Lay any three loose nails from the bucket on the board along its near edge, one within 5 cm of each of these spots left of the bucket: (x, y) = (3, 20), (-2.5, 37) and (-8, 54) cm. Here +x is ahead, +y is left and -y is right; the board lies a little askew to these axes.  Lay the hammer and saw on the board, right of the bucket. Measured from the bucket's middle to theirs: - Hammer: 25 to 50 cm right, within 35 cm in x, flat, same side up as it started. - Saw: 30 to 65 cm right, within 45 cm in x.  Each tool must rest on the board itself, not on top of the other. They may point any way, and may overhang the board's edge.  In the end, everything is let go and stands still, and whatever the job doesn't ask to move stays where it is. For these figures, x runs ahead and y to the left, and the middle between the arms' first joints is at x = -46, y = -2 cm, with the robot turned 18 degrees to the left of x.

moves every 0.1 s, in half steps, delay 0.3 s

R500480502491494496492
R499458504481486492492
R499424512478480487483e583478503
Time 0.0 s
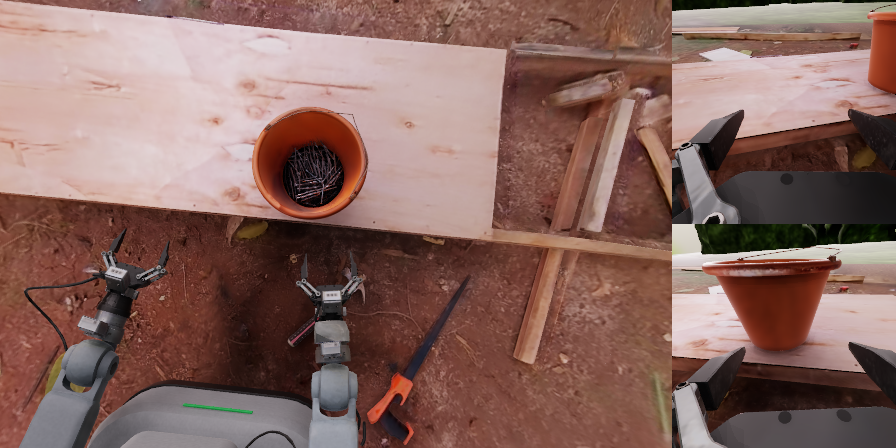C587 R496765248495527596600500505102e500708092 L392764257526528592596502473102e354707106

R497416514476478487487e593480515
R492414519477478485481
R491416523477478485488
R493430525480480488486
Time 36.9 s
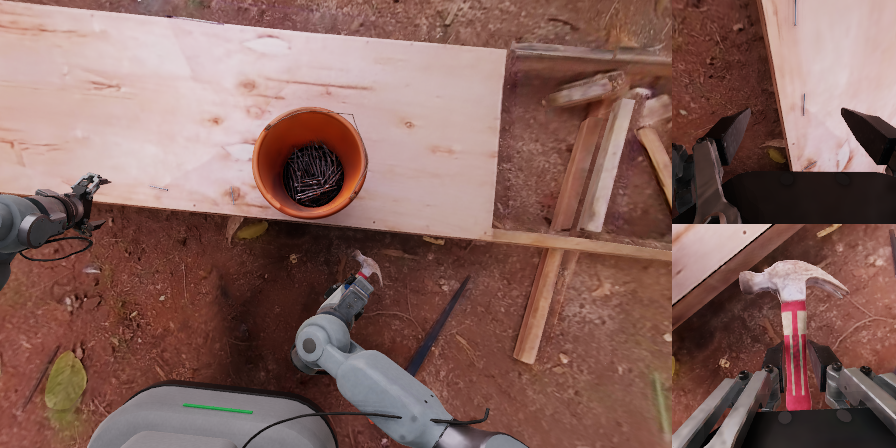C587 R512780225521595524577499436024e563671159 L370761273506597524523475594091e315687181

R595496620500480500490e494500519
R598496619498478500490e490508529
R591496619500480502490
R596494616500480500490
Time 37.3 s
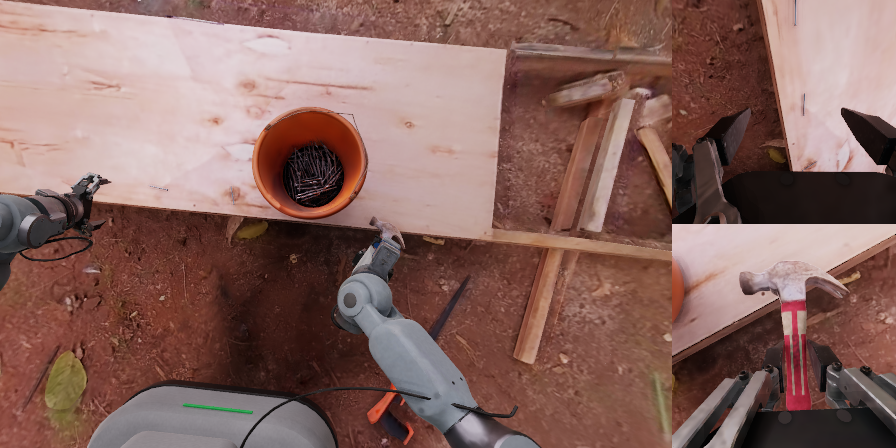C587 R528779247515595526587500451024e564667162 L370761273506597524523475594091e315687181

R592496609498482500490
R585500600498484500490
R569522578498488500490
R563536562498492500490
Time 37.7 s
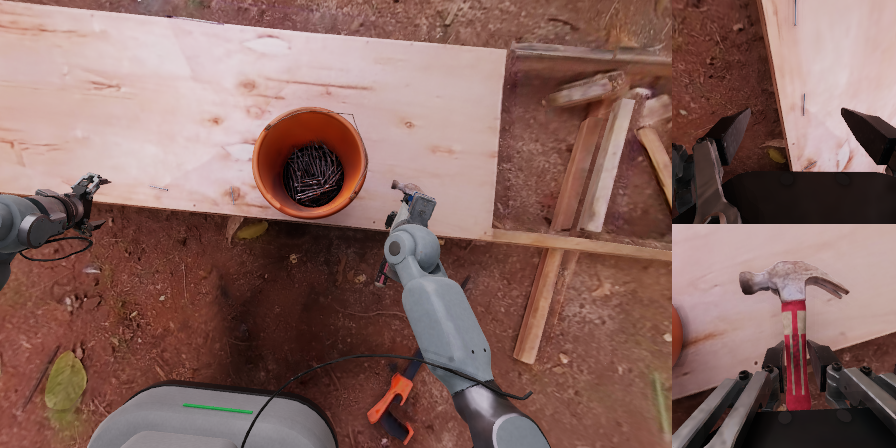C587 R546778273509596528595500469024e560667172 L370761273506597524523475594091e315687181

R542556535
R531564517
R516554501
R509538496e483502521
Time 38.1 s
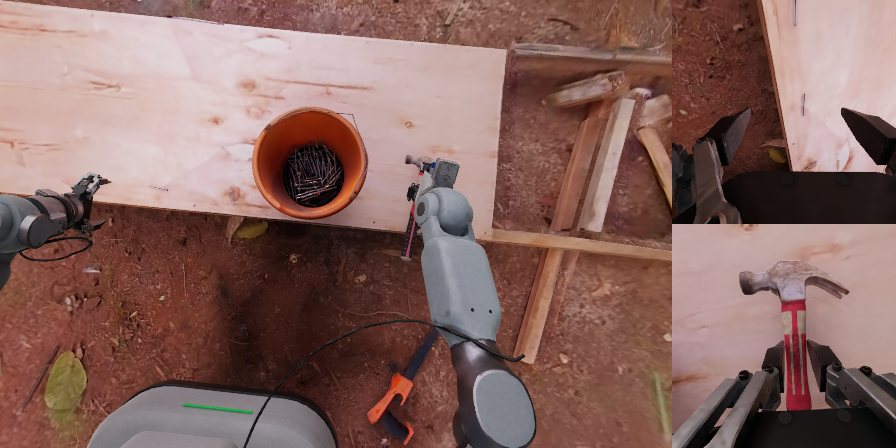C587 R554783286505596528597501477024e554666185 L370761273506597524523475594091e315687181

R506518499e492488519
R506506501
R505504497500500498519
R505504497500500498519
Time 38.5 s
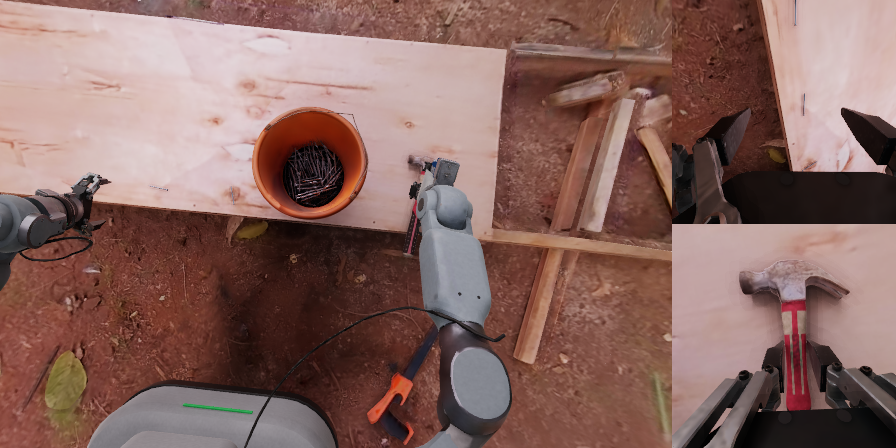C587 R556792287506596528597501476024e549669190 L370761273506597524523475594091e315687181

R503506496500500500517e498490508
R501506494498500500506e498490510
R503504495
R501506496
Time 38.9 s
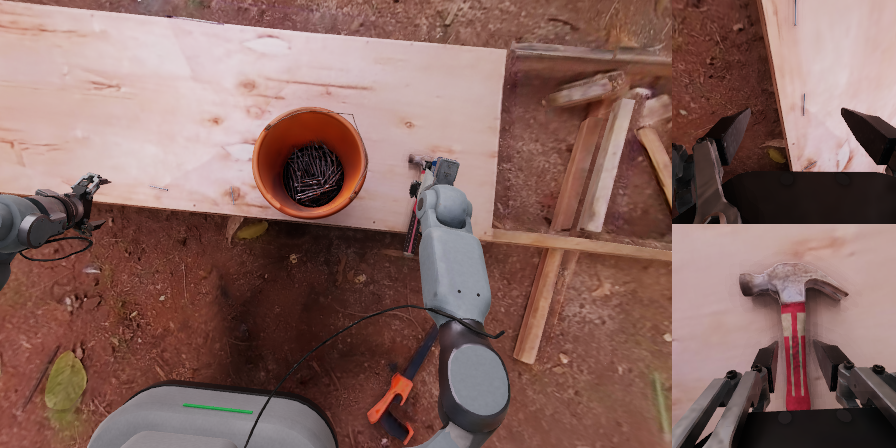C587 R557792287506596528597501476042e549667192 L370761273506597524523475594091e315687181

R499506494
R499506494
R499506494
R499506494
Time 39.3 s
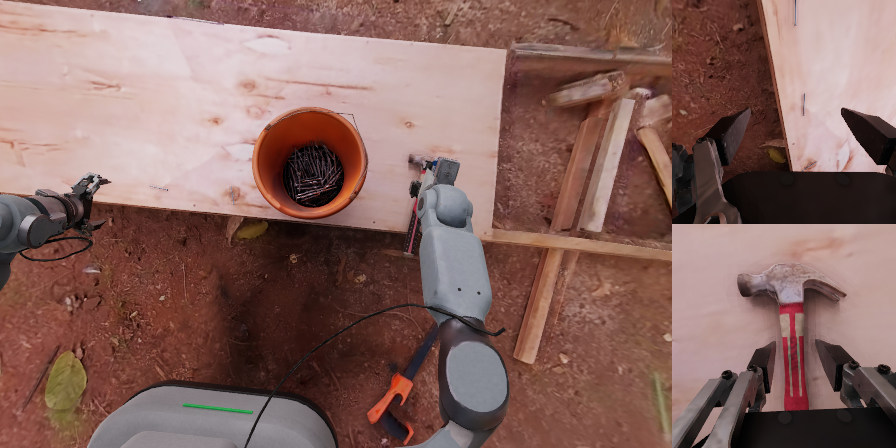C587 R557792288507596528597500476042e549666193 L370761273506597524523475594091e315687181

R499506494
R499506494
R499506494
R499506494
R501506496
R500504498
R498502498
R498502498
R498502498
hold
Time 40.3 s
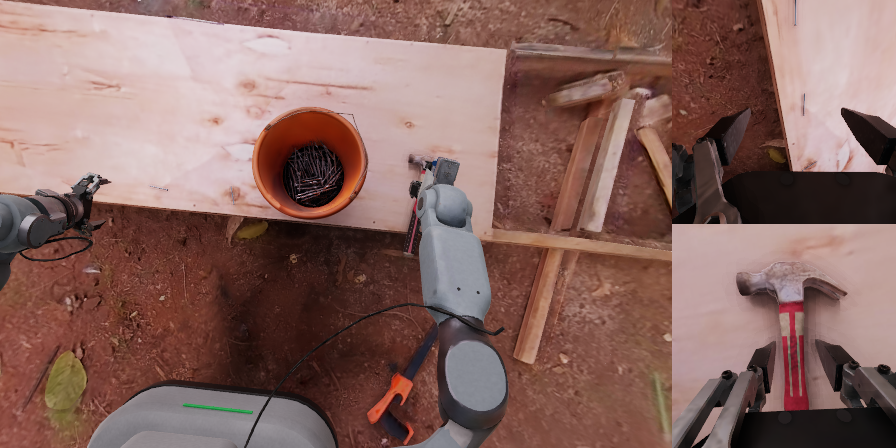C587 R557792287507596528597500476042e550665192 L370761273506597524523475594091e315687181

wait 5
R499478496
R499456496
R497422483
R489404467504500501500
R483434423504500501512
R474472392504500503512e558450408
R469500365502500502517e549458402
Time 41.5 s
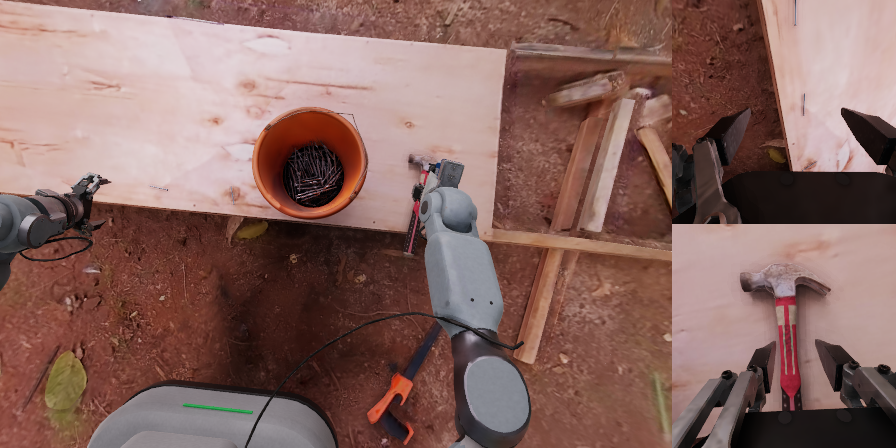C587 R558782283508596527597499475042e555660186 L370761273506597524523475594091e315687181

R474502360502500500511
R475502358504500501515
R475504356502500500511
R477506354502502500515
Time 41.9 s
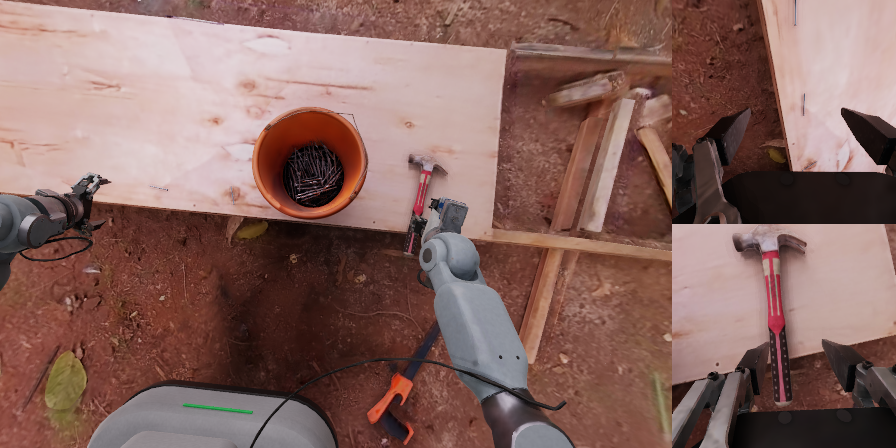C587 R556776258509595530596499473061e567650165 L370761273506597524523475594091e315687181

R477506358502502500510
R479512355500502500514
R479514357502502500510
R479522357502502502513
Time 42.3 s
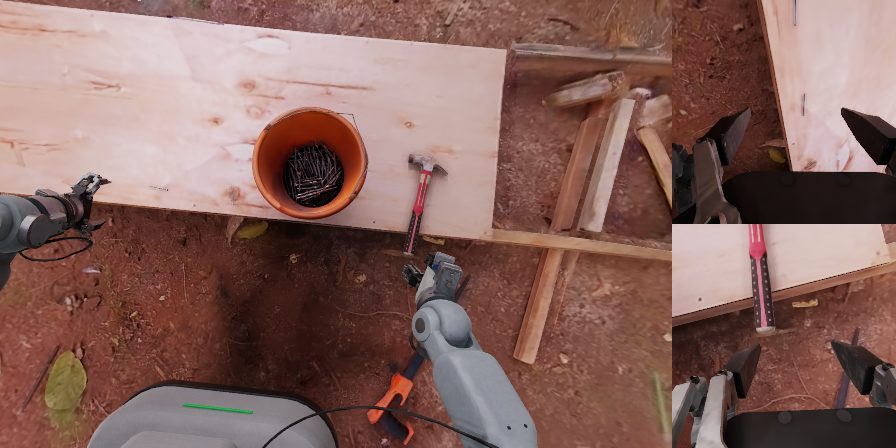C587 R555777233510594532596499471075e571644148 L370761273506597524523475594091e315687181

R479530355500502502508
R483540359500502500509
R484548360500502500505
R486562364
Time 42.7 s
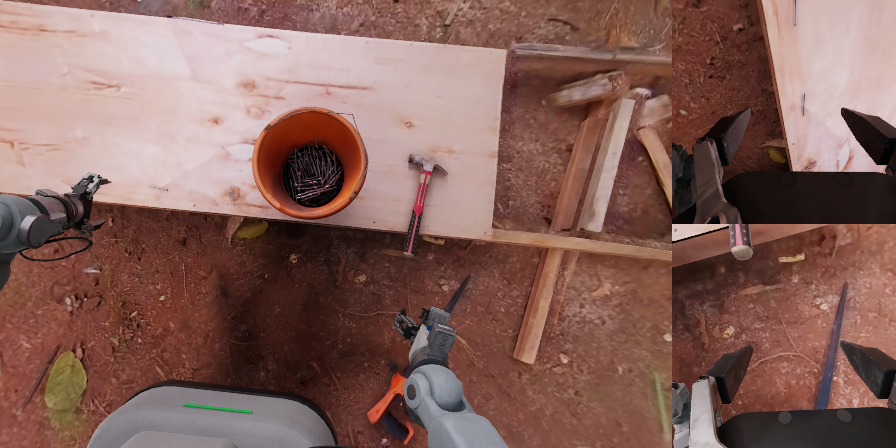C587 R552781202512593534595499469092e572637134 L370761273506597524523475594091e315687181

R489572369500502500500
R493578380
R494580380
R499562410e494560511
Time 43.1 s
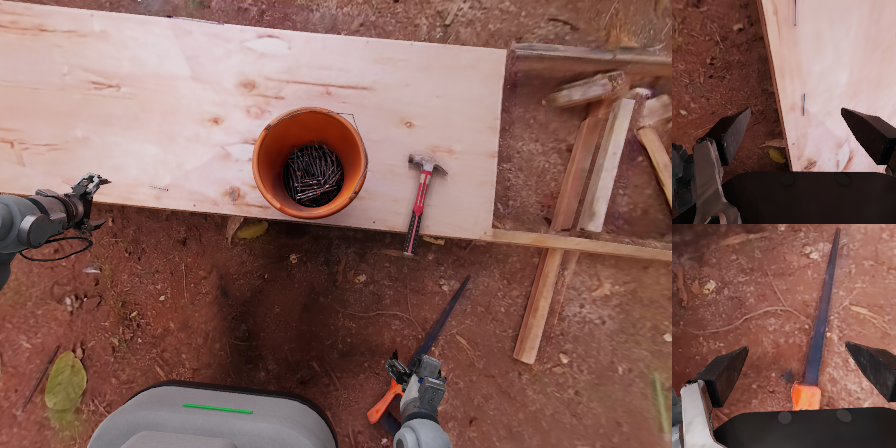C587 R549791179512593535595500467096e572638133 L370761273506597524523475594091e315687181

R499544434498500500500e493546494
R505520475
R501508494
R503500507
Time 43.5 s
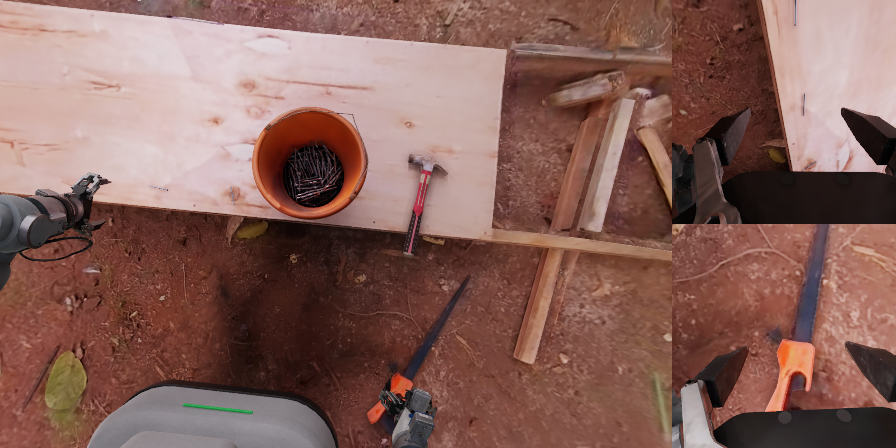C587 R548804159512593535594500467096e571649139 L370761273506597524523475594091e315687181

R501500506
R501500506
R501500506
R499500506
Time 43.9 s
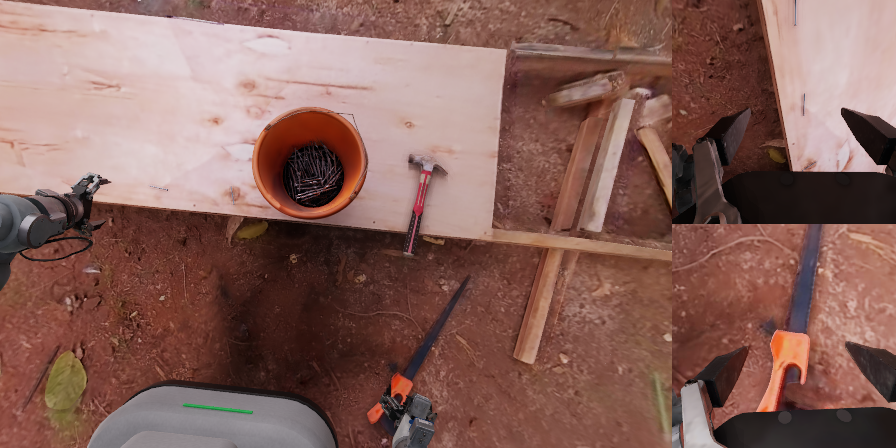C587 R548806156513593535594500467096e571652139 L370761273506597524523475594091e315687181

R499500506
R499500504
R499500504
R499500504
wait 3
R500522502
R499544504500504500500
R498562502
R502566500
R505552497
R509532498e490528488
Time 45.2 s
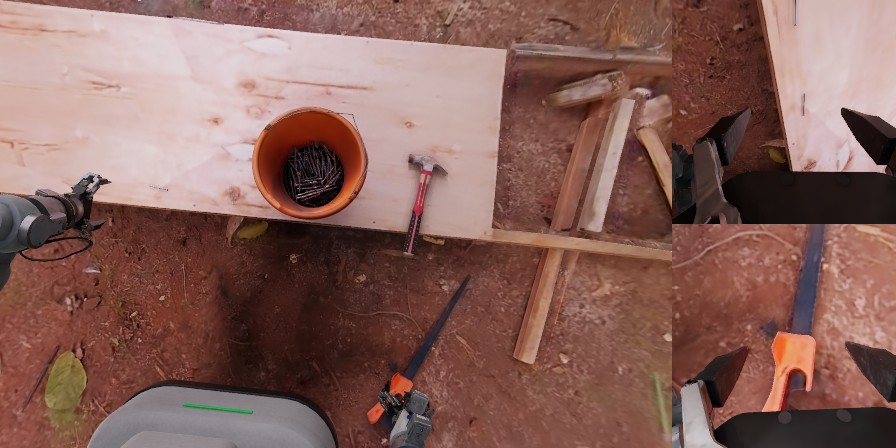C587 R547811157513593535594500465096e570657141 L370761273506597524523475594091e315687181

R507514497500500498460e496512481
R503506496500500498460
R501504496500500500460
R500502500500500500460
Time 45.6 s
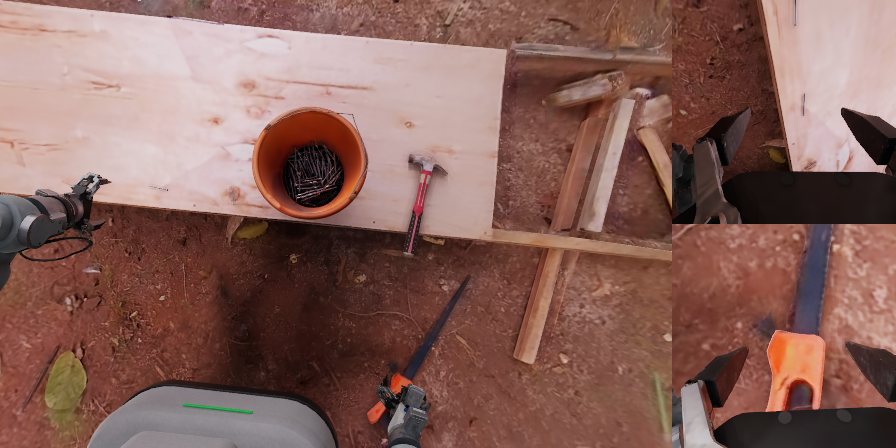C587 R547820158513593535594500465092e568665142 L370761273506597524523475594091e315687181

R502502498500502500460
R502504498500502500460
R502484498498500500460
R502466498e511466478
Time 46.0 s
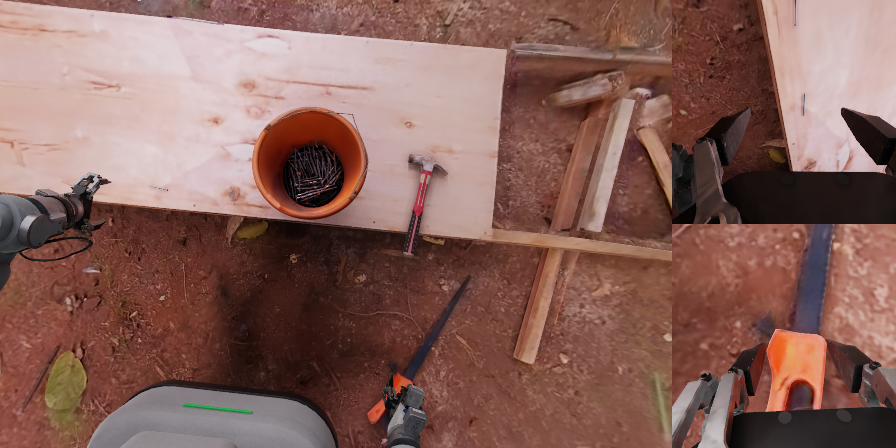C587 R547821158513593536594500465062e567665141 L370761273506597524523475594091e315687181

R504426503e519430467
R502402502
R499386516
R496380530502498502490
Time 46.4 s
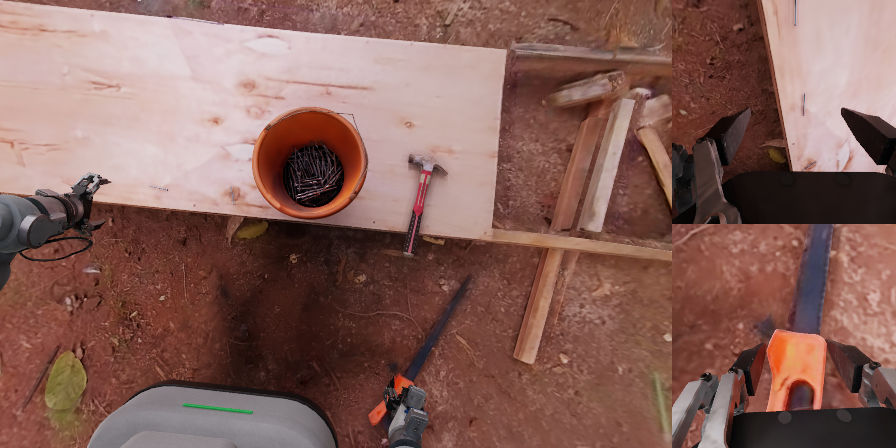C587 R548816158513593535594499466062e569660139 L370761273506597524523475594091e315687181

R500386549502496502490
R504396550
R500422547502498502490
R499444535
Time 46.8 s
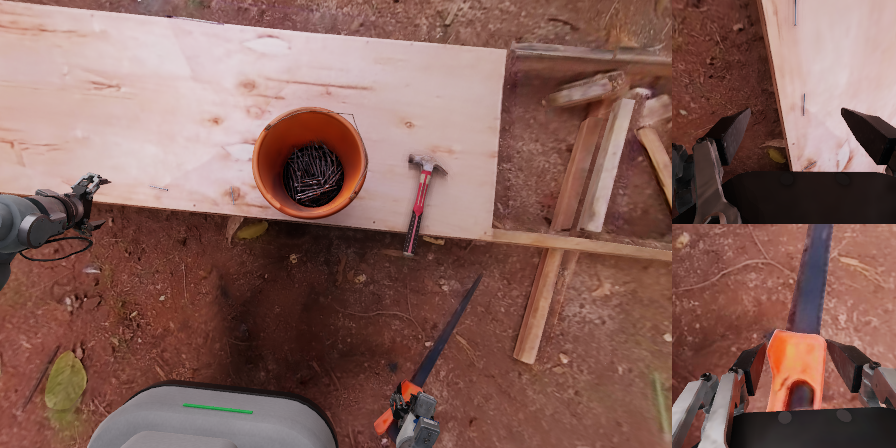C587 R550792161513593534594498467062e571638132 L370761273506597524523475594091e315687181

R496472518
R498488510
R498498502
hold
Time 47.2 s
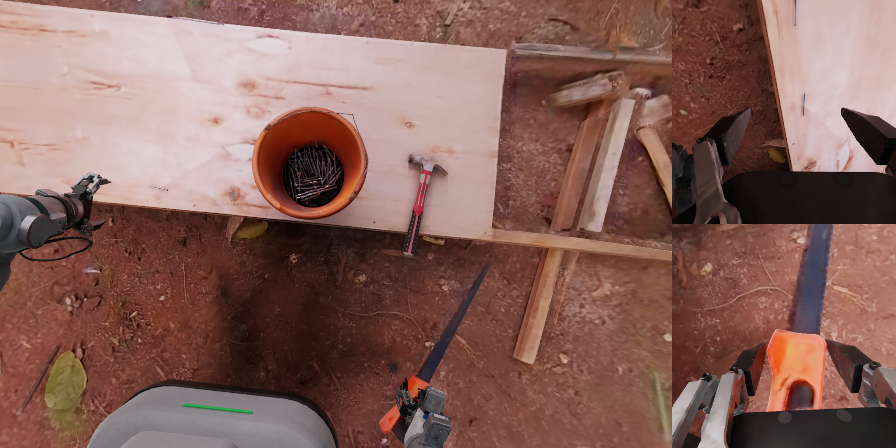C587 R551781167512593534595499468062e571626128 L370761273506597524523475594091e315687181

hold
R507496524500498500490
R512496548500496500490
R528492598504494499490
R535492624504494499490
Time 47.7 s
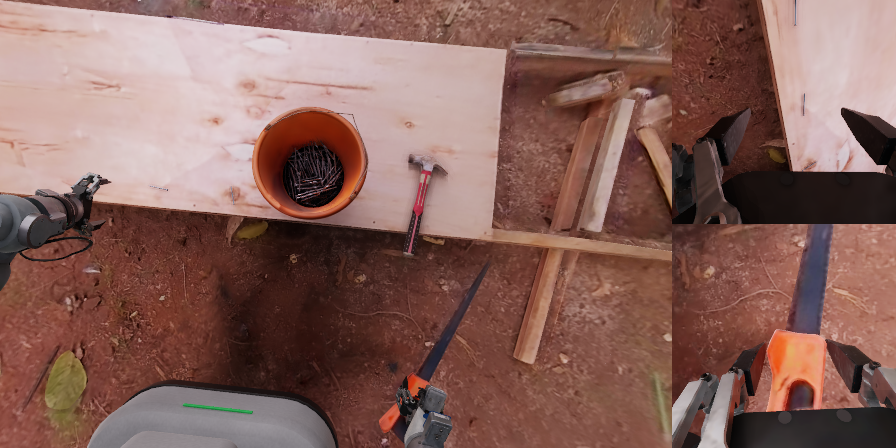C587 R550780168512593534595500468062e570625128 L370761273506597524523475594091e315687181

R541490647505492497490
R542490650505492497490
R544490652504492499490
R546490649504494499490
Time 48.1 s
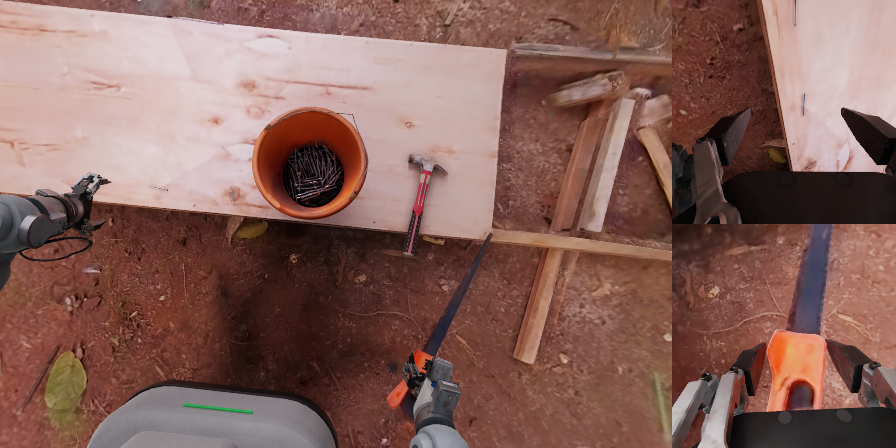C587 R555780186510593534596500472062e571628128 L370761273506597524523475594091e315687181

R548488649505494497490
R546488649505494497490
R546488651505494497490
R550488650505494497490
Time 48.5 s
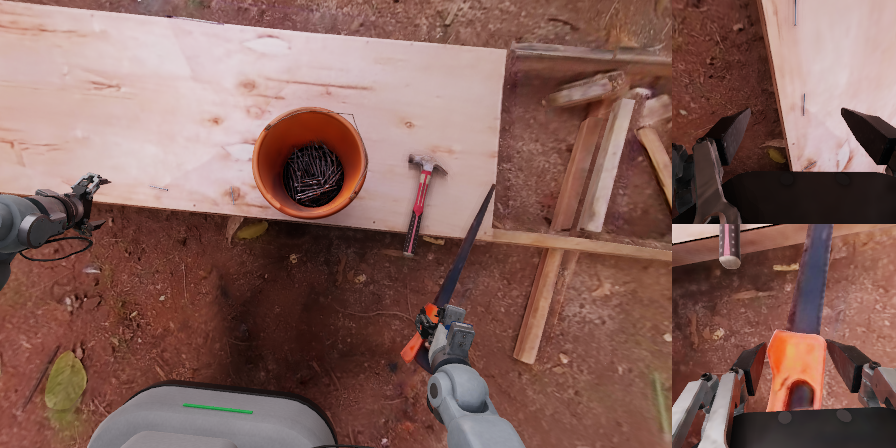C587 R562779214508593536598500478062e572638133 L370761273506597524523475594091e315687181

R553488648504494499490e487576563
R553488648504494499490e481576572
R552492642502496498490
R551496637500496498490
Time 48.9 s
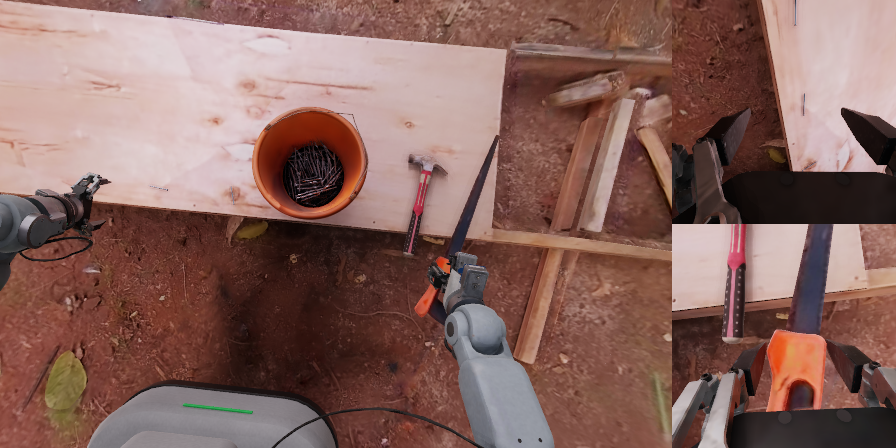C587 R570778246506593537599499486062e570652147 L370761273506597524523475594091e315687181

R546516612498500500490
R542538582496502501490
R535560540489502502490
R532560525489504502490e449524589
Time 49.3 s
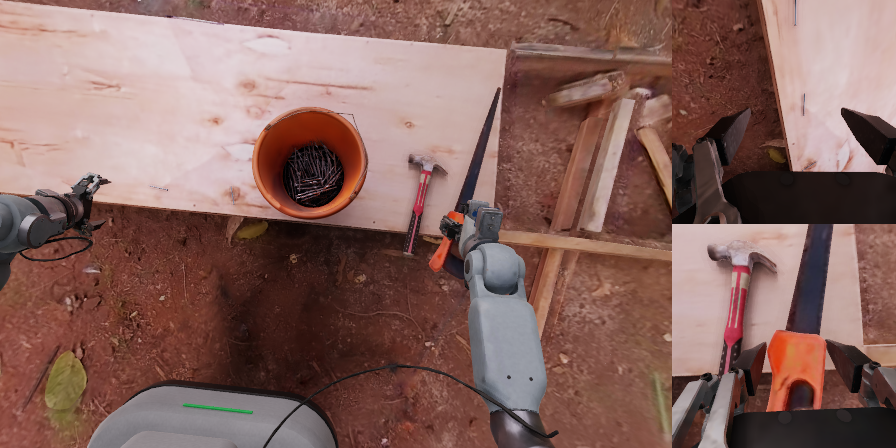C587 R575778270504592538600499491062e565664162 L370761273506597524523475594091e315687181

R527542510494504501490e465510560
R524524503
R516508499
R504504501
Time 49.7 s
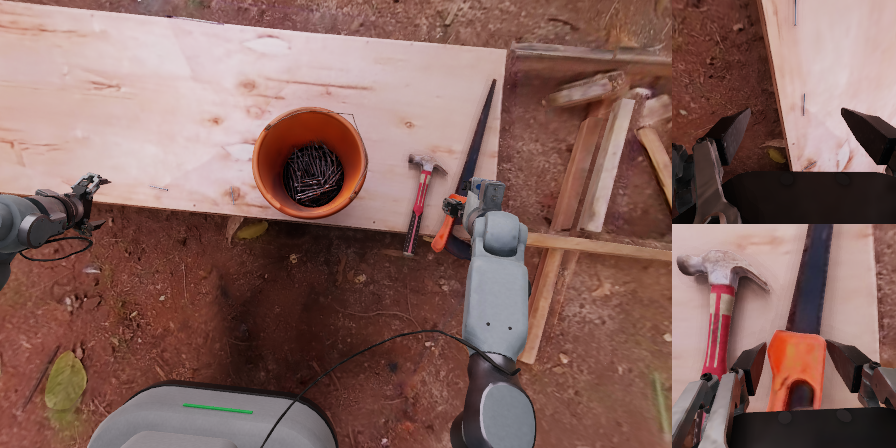C587 R578790279501594533600502491062e556671179 L370761273506597524523475594091e315687181

R500502500500500500524
R500502500500500500524
R500502500498500500521e498490510
R500502500498500500507e498490510
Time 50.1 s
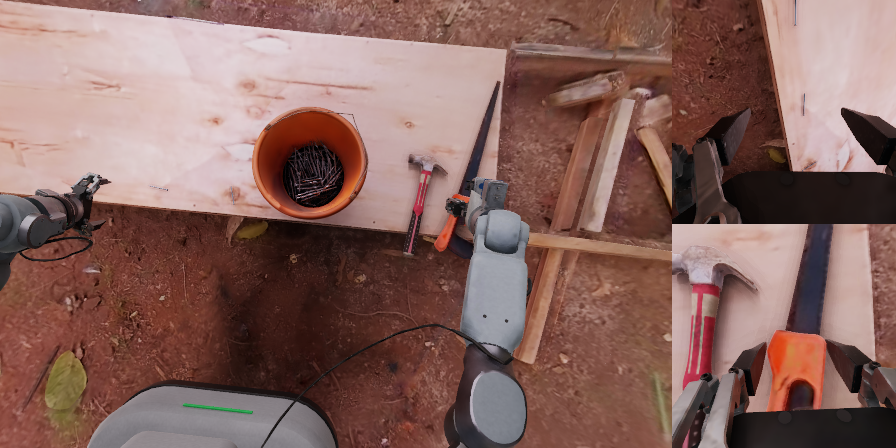C587 R581791279502595532599501490062e554672182 L370761273506597524523475594091e315687181

hold
hold
hold
hold
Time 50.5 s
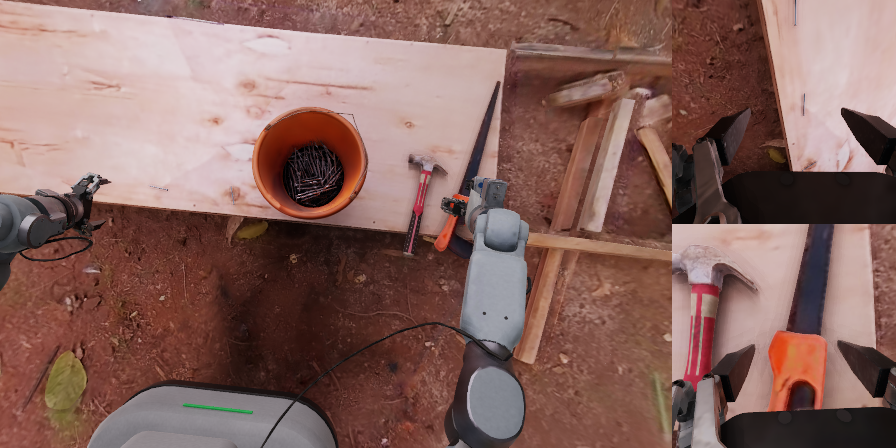C587 R581792279502595532599501490084e553671183 L370761273506597524523475594091e315687181

hold
R498482498
R497466495
R496434491
R489416485
R479408473502498500507
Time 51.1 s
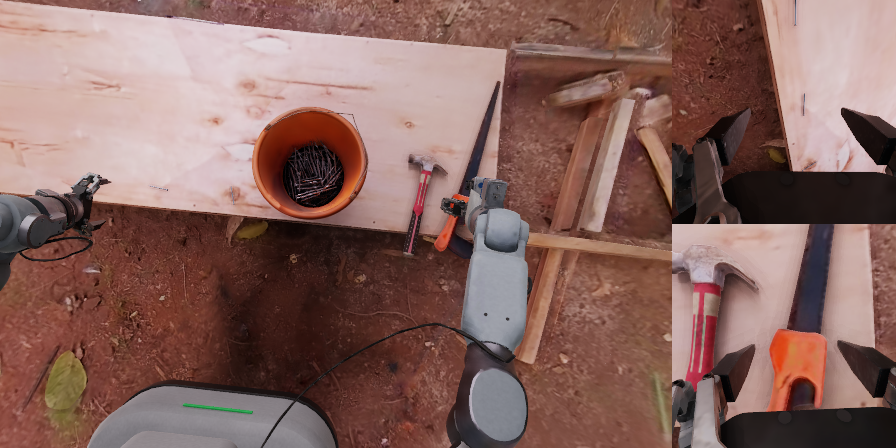C587 R581790278503595531599501490084e555669182 L370761273506597524523475594091e315687181

R469414461502496500507
R464424446500496500511
R463426441500496500508
R469444453498496500508
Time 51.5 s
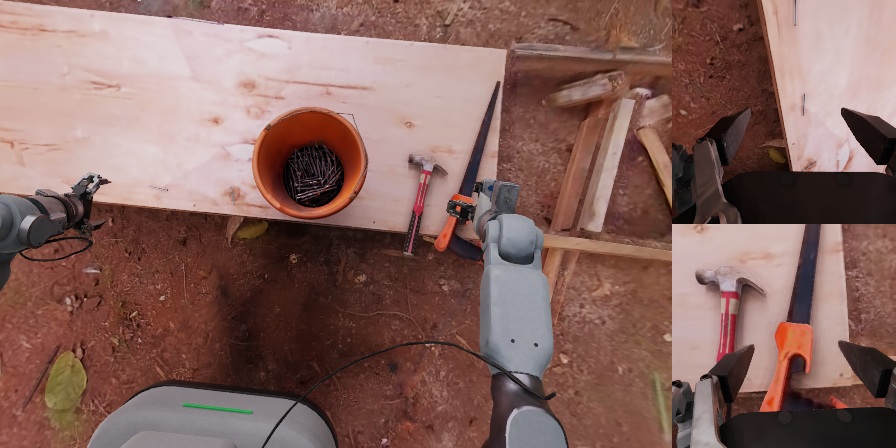C587 R580774274503595532599501488088e563658172 L370761273506597524523475594091e315687181

R476460466
R485480485
R497492493
R499500496
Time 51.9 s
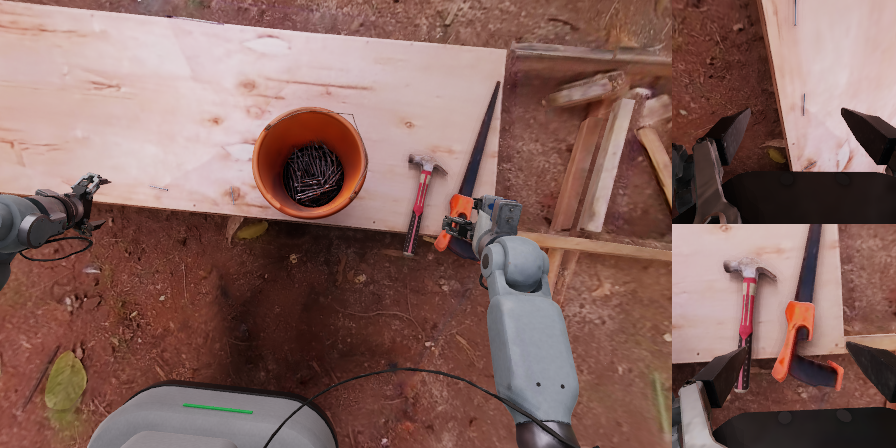C587 R575761264503595532599501489098e569645162 L370761273506597524523475594091e315687181

hold
hold
hold
hold
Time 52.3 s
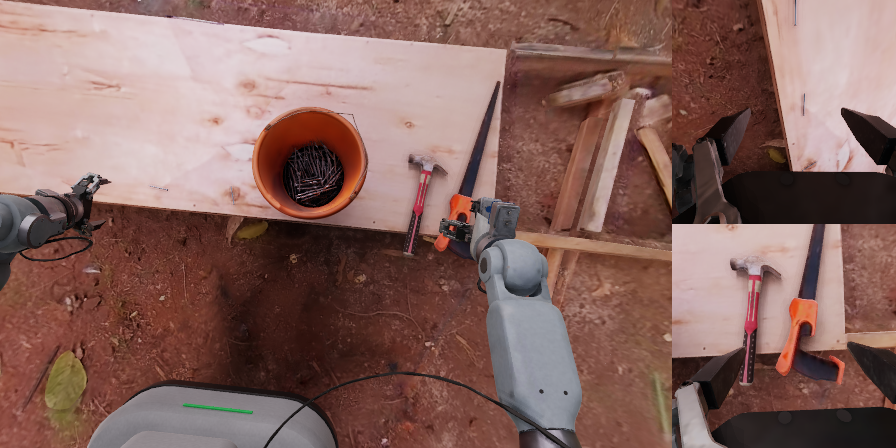C587 R573759263502595532600501490100e570643160 L370761273506597524523475594091e315687181

hold
hold
hold
hold
hold
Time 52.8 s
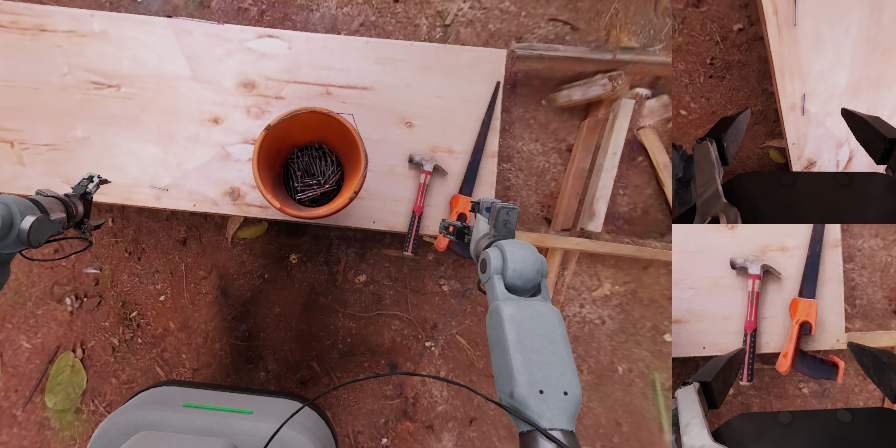C587 R574759263503595532600501490100e570642160 L370761273506597524523475594091e315687181

hold
hold
hold
hold
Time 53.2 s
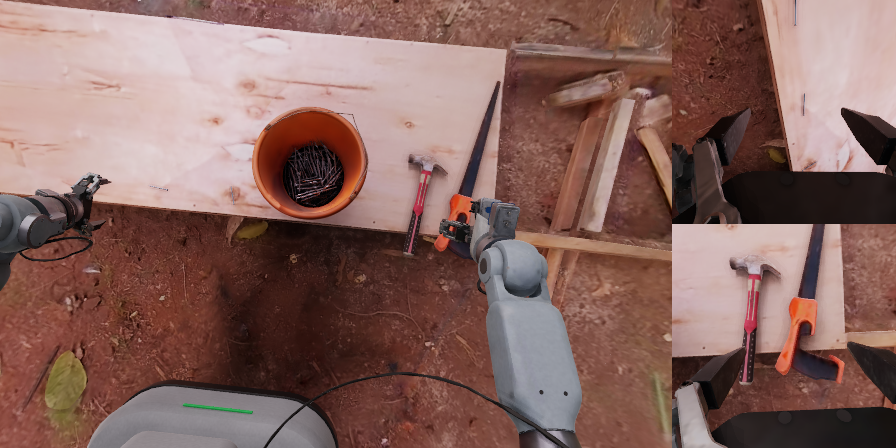C587 R574759263503595532600501490100e570642160 L370761273506597524523475594091e315687181

hold
hold
hold
hold
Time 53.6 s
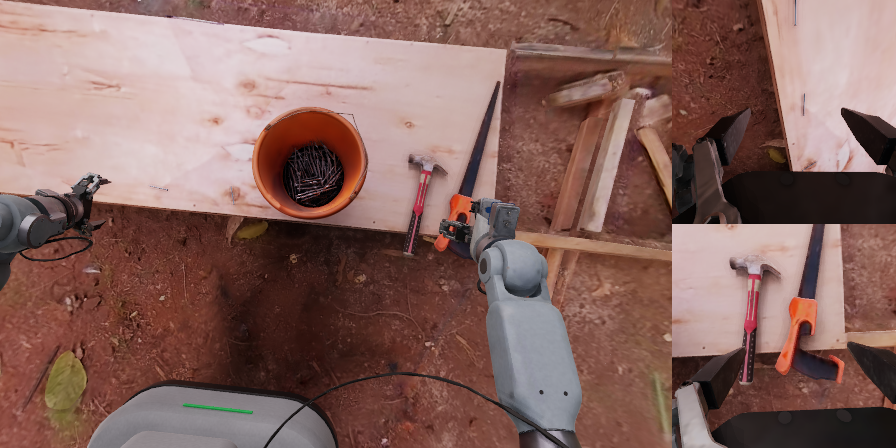C587 R574759263503595532600501490100e570642160 L370761273506597524523475594091e315687181

done
